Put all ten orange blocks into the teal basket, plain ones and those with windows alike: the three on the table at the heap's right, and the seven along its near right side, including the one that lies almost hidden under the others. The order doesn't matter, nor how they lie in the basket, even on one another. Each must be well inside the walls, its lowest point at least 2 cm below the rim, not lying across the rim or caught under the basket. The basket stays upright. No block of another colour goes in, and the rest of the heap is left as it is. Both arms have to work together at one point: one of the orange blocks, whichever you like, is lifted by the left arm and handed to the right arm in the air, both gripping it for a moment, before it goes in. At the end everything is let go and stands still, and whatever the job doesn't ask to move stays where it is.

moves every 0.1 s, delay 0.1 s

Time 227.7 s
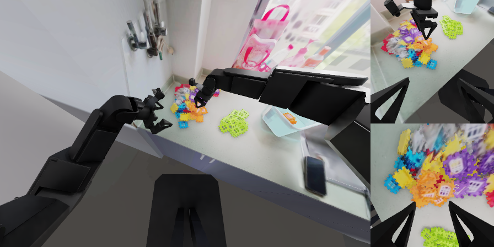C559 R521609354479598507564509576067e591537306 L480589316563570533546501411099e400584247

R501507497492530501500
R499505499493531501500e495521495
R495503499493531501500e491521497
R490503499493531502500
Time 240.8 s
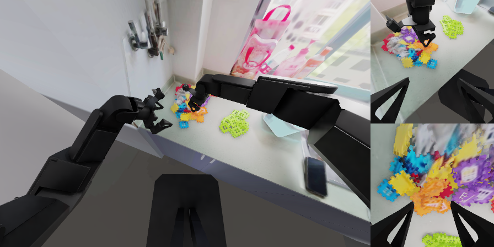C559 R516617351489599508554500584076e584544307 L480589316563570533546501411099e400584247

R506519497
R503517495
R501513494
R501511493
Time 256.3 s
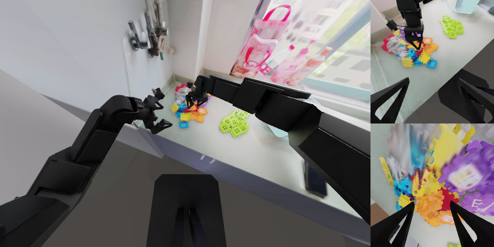C559 R512622356476596489582526550074e574549307 L480589316563570533546501411099e400584247

R497501501
R497501501
R497501501
R497501501
R497501501
R498501501
R498501501
R498501501
R498501501
R498501501
R498501501
R498501501
R498501501
R496500500499500500495
R495500499499500501495
R494501499497500503490
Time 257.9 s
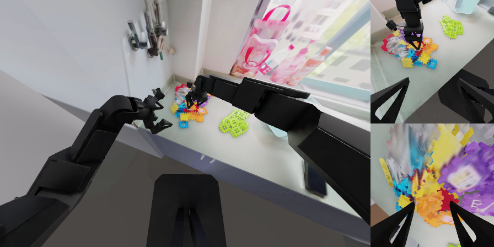C559 R512622357476596489583526550069e574549308 L480589316563570533546501411099e401584247

R493501498496500506490
R493501499497501505490
R492501497498500503490
R492501496498500502490
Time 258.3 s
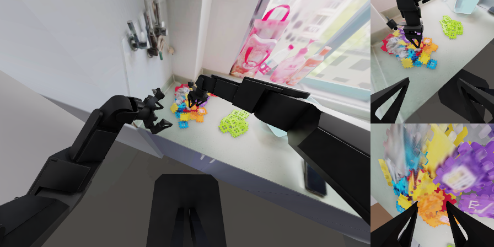C559 R512622357473595487582530550055e574549308 L480589316563570533546501411099e400584247

R492501496498500502492
R493500497
R493500497
R494500497
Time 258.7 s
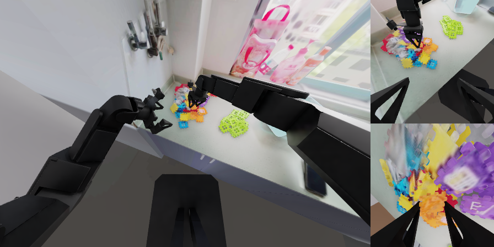C559 R511623357472595487581531549049e573549308 L480589316563570533546501411099e400584247

R495501497500500501507
R498501498
R498501497500499500505
R499501498
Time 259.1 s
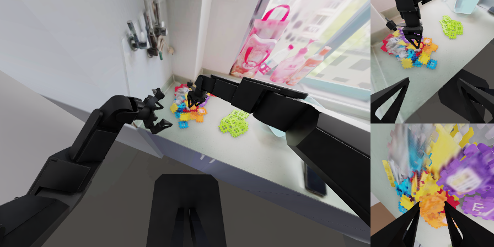C559 R511622357471595486581532549048e573549308 L480589316563570533546501411099e400584247

R499501498
R499501498
R499501498
R499501498
R499501498
R499500498
R499501498
R499500498
R499500498
hold
R499500498
R499500498
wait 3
R501496500
R503493502
R505485506
R508478509
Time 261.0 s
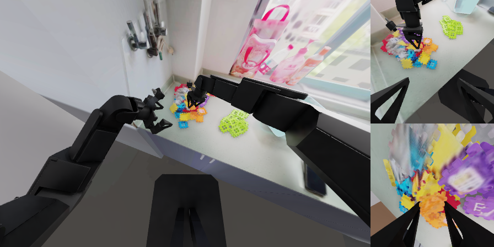C559 R510622356471595485581532550048e573549308 L480589316563570533546501411099e400584247

R513464514
R518453518503502500500
R540451519507505500500
R555453517509506500500e556467494
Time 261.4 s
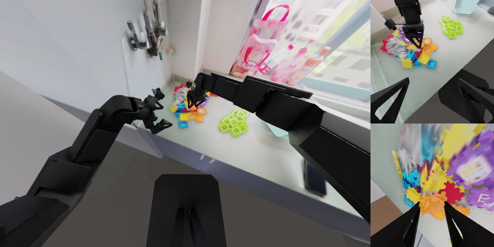C559 R511616353472594482580534550048e578547307 L480589316563570533546501411099e400584247

R570463508509506498500e565470485
R576469504510505496500
R572471499510504497500
R572471498510505497500
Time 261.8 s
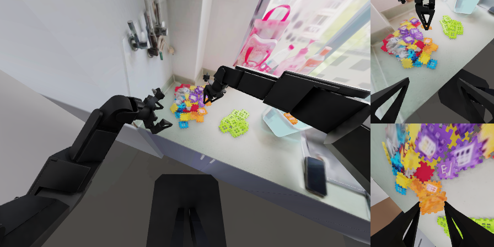C559 R535608352472596492584529547048e599540300 L480589316563570533546501411099e401584247

R571471499510506498500
R572469500510506498500
R574471499510506498500
R573473497510506498500
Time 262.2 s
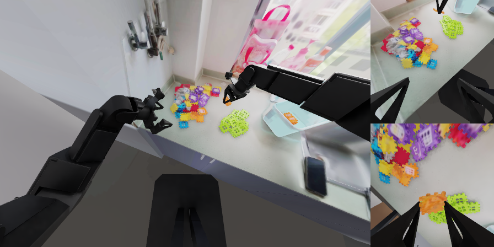C559 R563600348475597504587521544048e620533286 L480589316563570533546501411099e401584247

R574476496509507497500
R575477495508507497500
R575477495509507497500
R577477496509508497500
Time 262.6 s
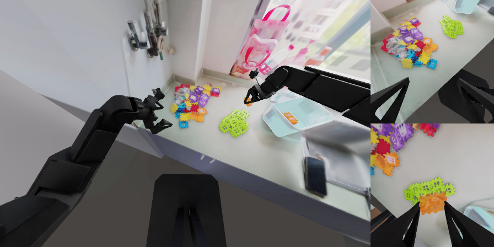C559 R584597344477596513590516542048e631528272 L480589316563570533546501411099e401584247

R578479494509508497500
R579481496509509497500e519486460
R585483495508510495500e516487462
R586484495508511496500
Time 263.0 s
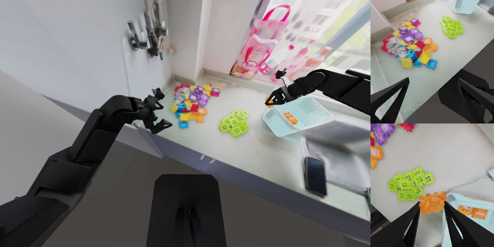C559 R608593340479595523591511540048e639522258 L480589316563570533546501411099e401584247

R587485495509511496500
R588489494510512496500
R568516495508512495500
R548538497507511495500
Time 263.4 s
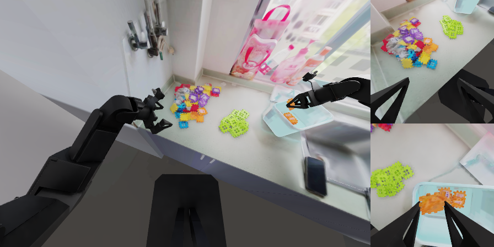C559 R633594337484592535594504533048e642520250 L480589316563570533546501411099e401584247

R523546498503506497500
R511545499500503498500
R509527504
R515515503500503498500e496513505
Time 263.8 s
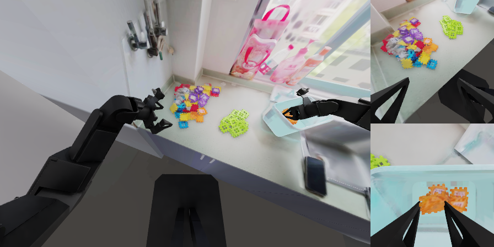C559 R637615335487591539596501528048e641526252 L480589316563570533546501411099e401584247

R518501504501503498518e499506500
R516493507502504499518
R513486510503503499512
R512485510504503499500
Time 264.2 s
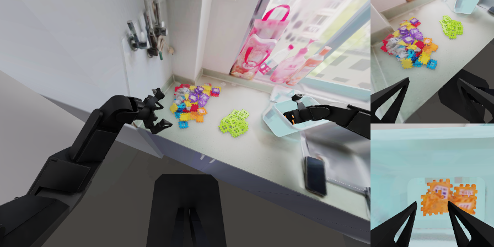C559 R639619334488592537596501528064e640530253 L480589316563570533546501411099e401584247

R512485510503502499500
R511486509503502499500
R512489507503503498500
R507489507
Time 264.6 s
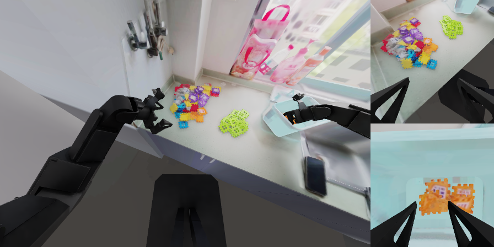C559 R640618334489592538596501527064e640529253 L480589316563570533546501411099e401584247

R503491505
R503494502
R503497500
R503498499
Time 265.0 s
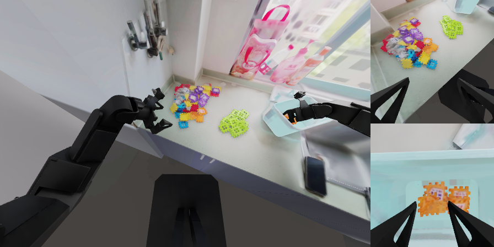C559 R640617336489591540596500526064e640529253 L480589316563570533546501411099e401584247

R503498499
R501498500
hold
hold
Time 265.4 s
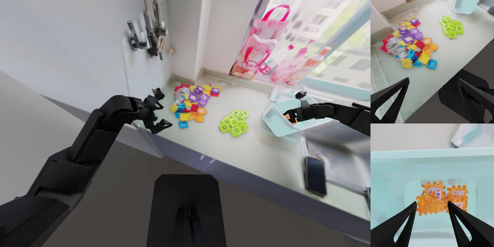C559 R641616335490591540597499526064e640528253 L480589316563570533546501411099e401584247

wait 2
R500488500
R500477500
R498453501500499501500
R496438502499498502500
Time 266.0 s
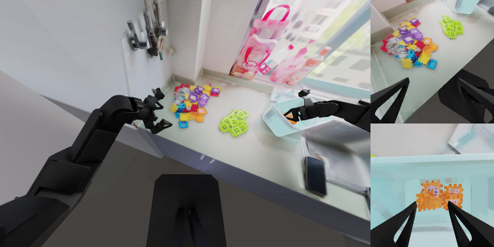C559 R643609334491593537597499525064e642525250 L480589316563570533546501411099e401584247

R476439508498497502511
R457450510496497502511
R428477511495493503506
R415496513496492503500
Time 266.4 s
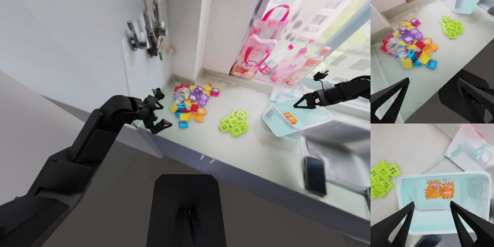C559 R635589336493595531597500523074e642520249 L480589316563570533546501411099e401584247

R405508512494491504500
R404509511494491504500e485531535
R409508511495492503500e481532537
R411510510495494504500
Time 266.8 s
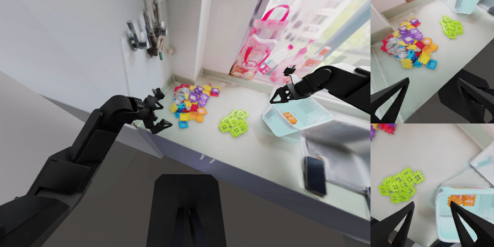C559 R604589343489596525596504527074e637527260 L480589316563570533546501411099e401584247

R413516504492493503500
R414516504492493503500
R416513507494493502500
R416513508494493502500
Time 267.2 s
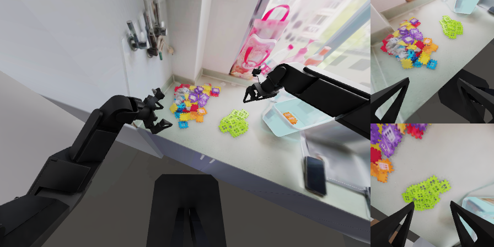C559 R575595346486598515595509530074e626537276 L480589316563570533546501411099e401584247

R417515506493494502500
R420517507493495501500
R426519508493497501500e446507544
R429521508493497500500e443503541
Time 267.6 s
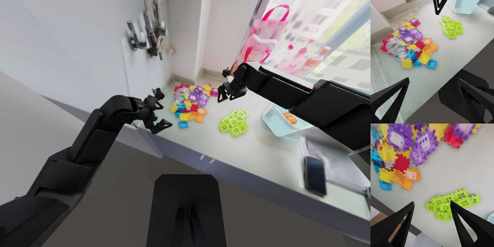C559 R548599349483598507593514534074e611543290 L480589316563570533546501411099e400584247

R448526506494497499500
R464533504496499500500
R485533499496501499500
R495531495496501498500e488505504
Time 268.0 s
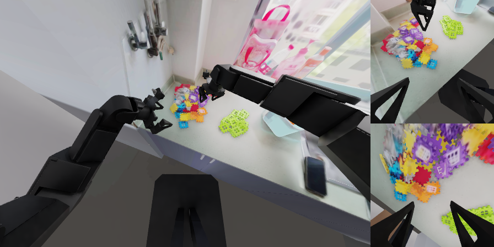C559 R529606354482598503592516535074e595545301 L480589316563570533546501411099e400584247

R495530492497499499500e490504503
R493525492497498499500
R493515494
R493511493
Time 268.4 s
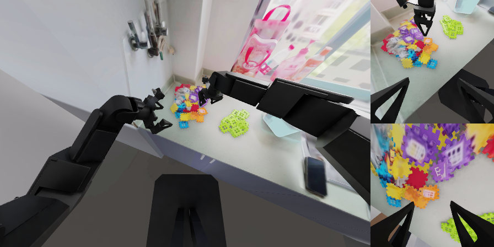C559 R530613354483599503593515535074e593546302 L480589316563570533546501411099e401584247

R493510492
R493510492
R493510492
R493510492
R494508492
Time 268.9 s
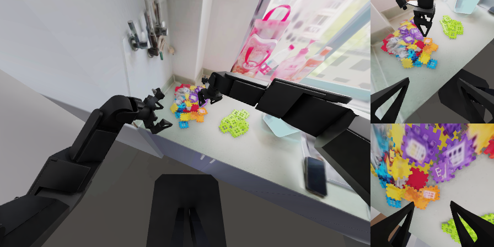C559 R529614353484599502592515535074e593546302 L480589316563570533546501411099e401584247

R498505495
R500501498
hold
hold
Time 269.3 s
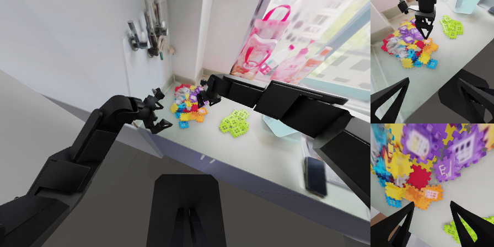C559 R528615352483599500592515535074e592547302 L480589316563570533546501411099e400584247

R499506502
R497513503500498500500
R497518501
R498520500
R499517500
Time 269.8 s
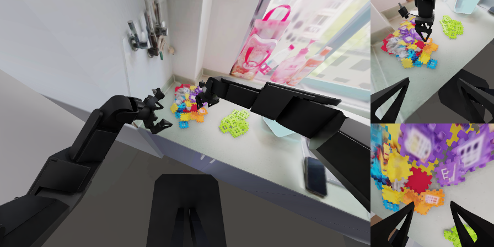C559 R526621353483598500591516537074e589549302 L480589316563570533546501411099e400584247

R499514500
R500510500
R500508500
R500504501
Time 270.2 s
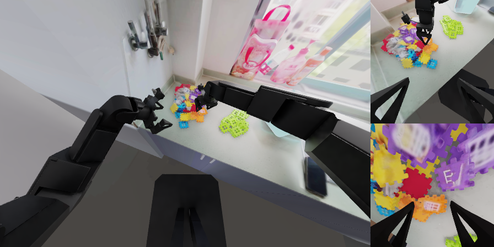C559 R526625353483598500592516537074e587551302 L480589316563570533546501411099e400584247

R499502500
hold
hold
hold
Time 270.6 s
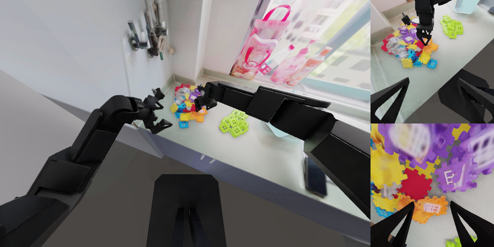C559 R526626353483598500592516537074e587552302 L480589316563570533546501411099e400584247

hold
hold
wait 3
R500499500500499500495
R500499500500499500495
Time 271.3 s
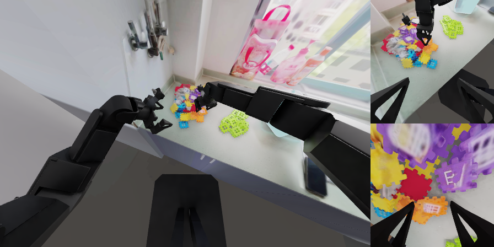C559 R526626353483599500592516537073e587552302 L480589316563570533546501411099e400584247

R500500501501498500490
R500501501501497500490
R501502500500498499490
R503502501500499499490
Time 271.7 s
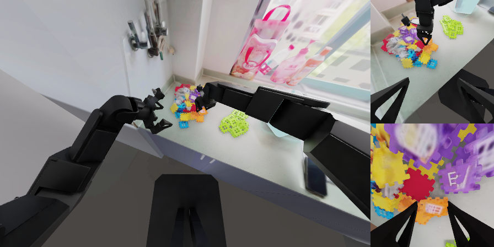C559 R525626352483598500590516540058e586552302 L480589316563570533546501411099e400584247

R504501501500500499490
R504502501500500499490
R503501500
R503501501
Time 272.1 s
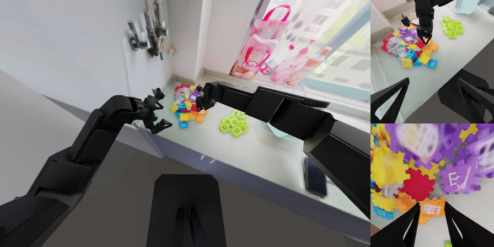C559 R525626352483599500590516541048e586552302 L480589316563570533546501411099e400584247

R503501501
R503501501
R503501501500500499495
R503501501500500499505
R503501501
R503501501
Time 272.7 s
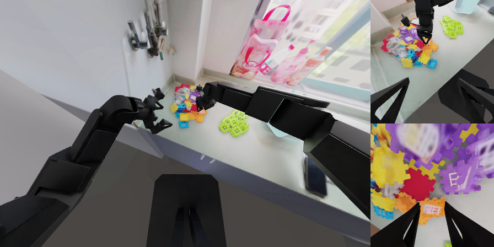C559 R525626352483599500590516541047e586552302 L480589316563570533546501411099e400584247

R503501501
R503501501
R503501501
R503501501
R503501501
R503501501
R503501501
R503501501
R503501501
R503501501
R503501501
R503501501
R503501500
R503501500
R504497502
R505493503
R507485505
R507478506
R509464508
R511451510
R524451507505500503500
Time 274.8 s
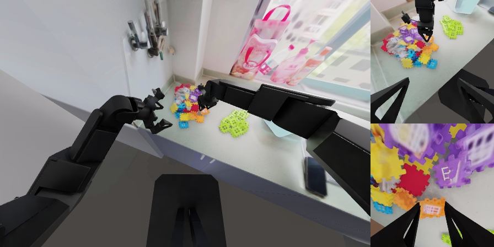C559 R529620353486599497591514540047e591548301 L480589316563570533546501411099e400584247

R538457502506501503500
R555464497506503502500
R559464497507503502500
R558462497508502502500
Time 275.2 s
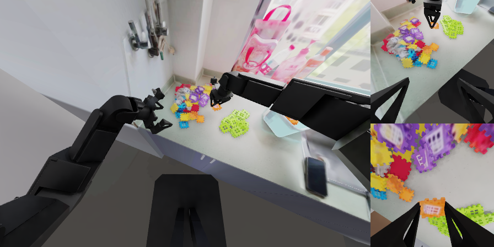C559 R550610351487599503592511537047e607541294 L480589316563570533546501411099e401584247

R556462497508501503500
R556463497508501503500
R559464498508502502500
R561466497508503502500
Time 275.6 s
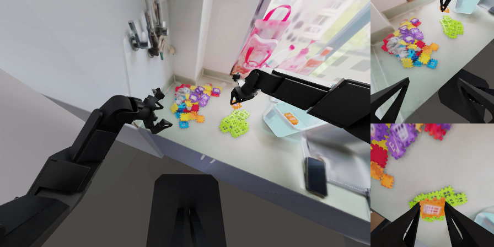C559 R571603348487599510593509536047e622535283 L480589316563570533546501411099e401584247

R561468497508503501500
R561471497508503501500
R562475497508503501500
R566479497507504501500
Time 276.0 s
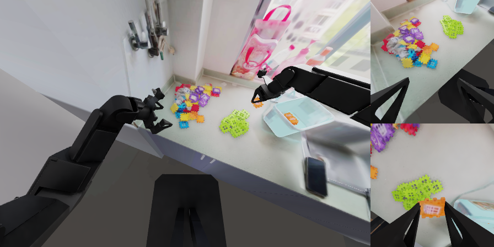C559 R597595346486597519593506536047e634527268 L480589316563570533546501411099e401584247

R571482496507506501500
R573484496507506500500
R573488494506506500500
R573490494506506500500e509495477
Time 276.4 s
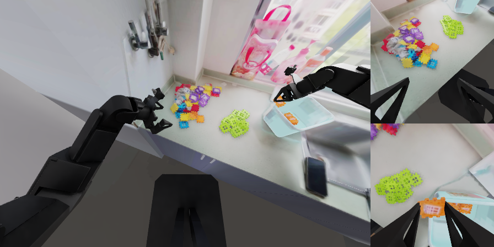C559 R619592344486595527594504534047e639522258 L480589316563570533546501411099e401584247

R574489494506507500500e507497481
R574493494506507500500
R575496494507507499500
R556520496507508499500
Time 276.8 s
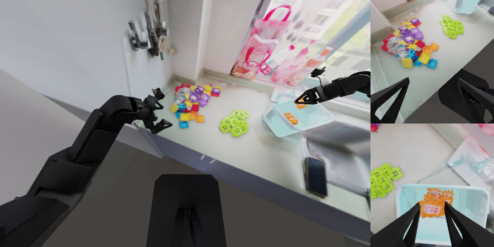C559 R647592341487593535595502531047e641522254 L480589316563570533546501411099e401584247

R534543497506508500500
R509553496501503501500
R494550501
R494532504
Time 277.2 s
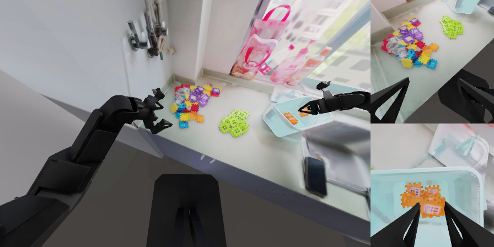C559 R656609340490591541597499525047e639527257 L480589316563570533546501411099e401584247

R500522501
R502508501500501500519e497509501
R500502501500500500519e499506498
R495496506503500502513
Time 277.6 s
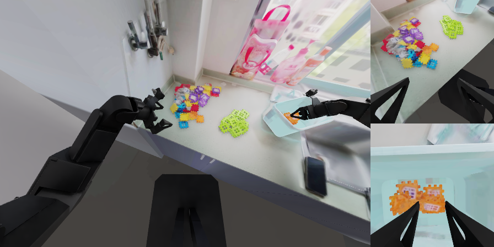C559 R657616338491592538597499525063e637532260 L480589316563570533546501411099e401584247

R495494507
R495494506
R494495505
R495496504
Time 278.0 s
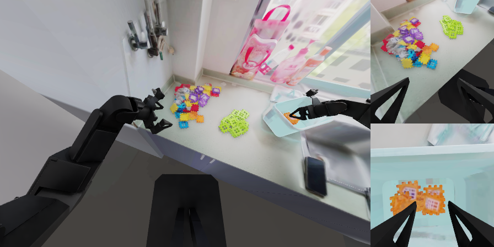C559 R657616339491591539597499524065e637533260 L480589316563570533546501411099e401584247

R496497503
R496498502
R497498502
R497498501
